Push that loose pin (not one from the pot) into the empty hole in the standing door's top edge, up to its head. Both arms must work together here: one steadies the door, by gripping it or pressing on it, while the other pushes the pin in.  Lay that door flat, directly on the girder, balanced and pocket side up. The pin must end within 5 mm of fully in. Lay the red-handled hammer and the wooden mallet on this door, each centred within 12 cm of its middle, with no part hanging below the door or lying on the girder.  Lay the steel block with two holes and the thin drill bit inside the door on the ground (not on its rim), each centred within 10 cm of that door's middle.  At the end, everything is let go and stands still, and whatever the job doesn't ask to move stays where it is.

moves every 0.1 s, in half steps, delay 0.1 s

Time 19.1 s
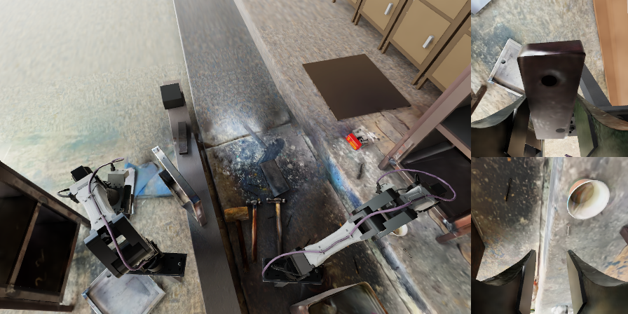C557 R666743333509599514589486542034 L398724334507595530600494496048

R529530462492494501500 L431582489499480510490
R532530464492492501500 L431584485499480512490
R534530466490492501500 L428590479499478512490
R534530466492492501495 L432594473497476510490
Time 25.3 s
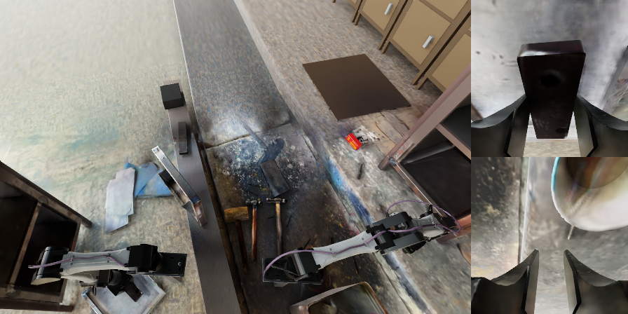C557 R690776316507600505585491551029 L374833283494600506561499579048

R526496502522508496500
R527498508524508496500
R521506513526508500500
R517514515528510502500
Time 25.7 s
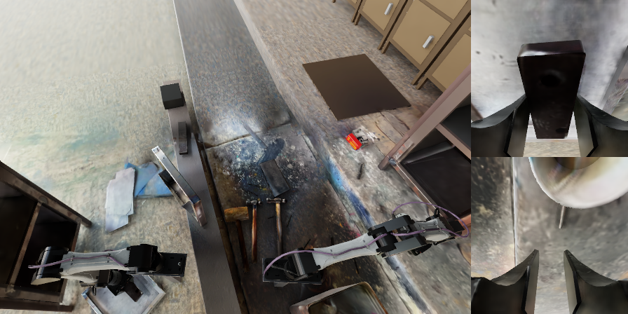C557 R694773315511599512587485548029 L374833283494600506561499579048

R513520511526510504500
R501524508521508507500
R495522508515506507500
R491520511511504507500
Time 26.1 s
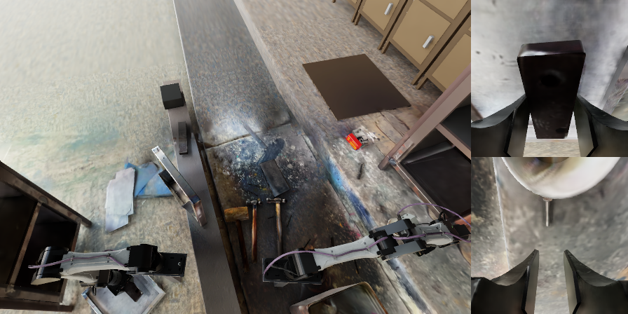C557 R697773315513597519588480544029 L374833283494600506561499579048

R493520511509504507500
R493520511508504505500
R491520509509502507500
R486520505507502508500
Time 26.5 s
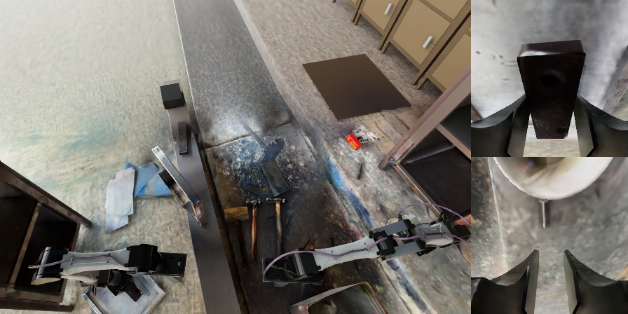C557 R698773316513597521588479543029 L374833283494600506561499579048

R488518503505502508500
R492508499
R496500498
R500494496
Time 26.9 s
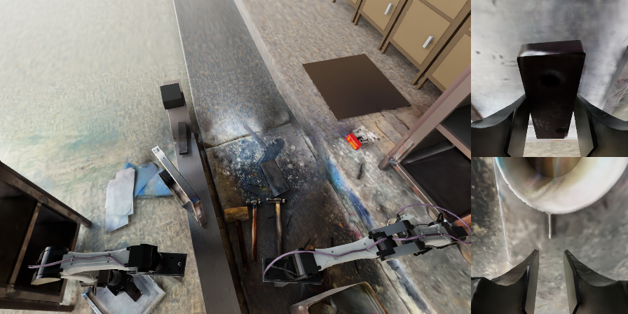C557 R696777317510597524589481541029 L374833283494600506561499579048

R502492498
R502492500
R504492500
R504492500
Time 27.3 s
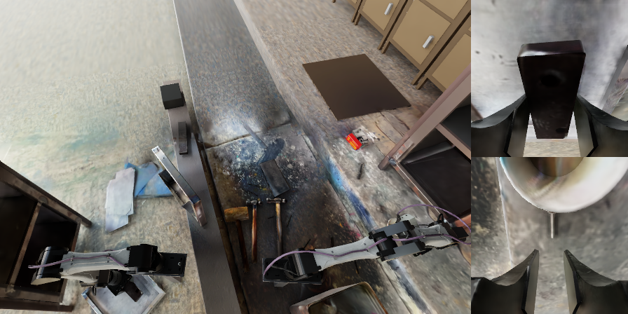C557 R696776316509597524589481541029 L374833283494600506561498579048

R504494500
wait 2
R499500508
R495500514500498498500
R494502523
R494502526500496498500
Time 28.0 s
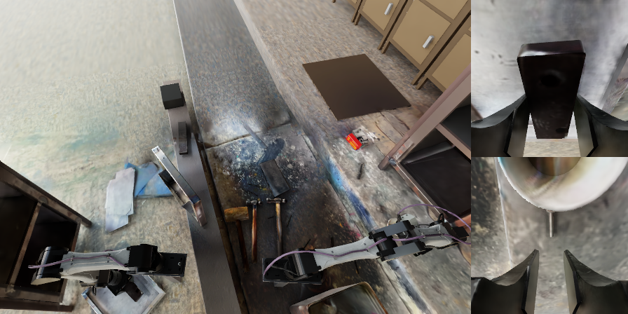C557 R695777316508597524590482541029 L374833283494600506561498579048

R506490534499496492500
R509486541501494492500
R507488542501494492500
R507490540501494490500
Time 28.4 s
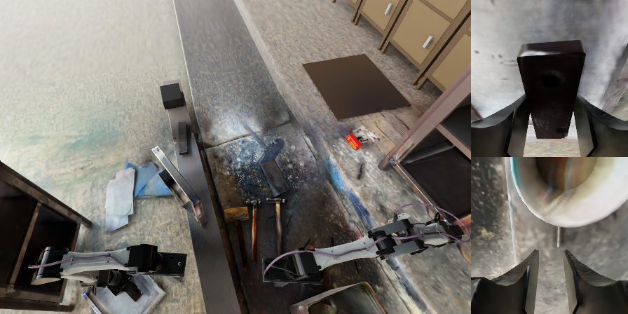C557 R693778318506597523589484542029 L374833283494600506561498579048

R508494533501496490500
R510498529499496492500
R518494525501498490500
R522498521501498488500
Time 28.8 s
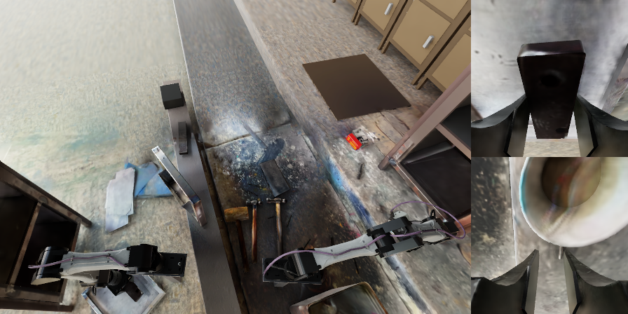C557 R692780321505597523589485543029 L374833283494600506561498579048

R517508515501498490500
R515514513499498490500
R513522511499498492500
R509528509500498494500
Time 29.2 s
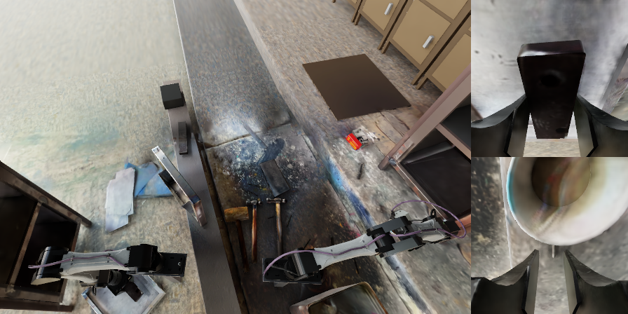C557 R693779322508597524588482543029 L374833283494600506561498579048

R505528510
R505534508
R503540508
R502538506
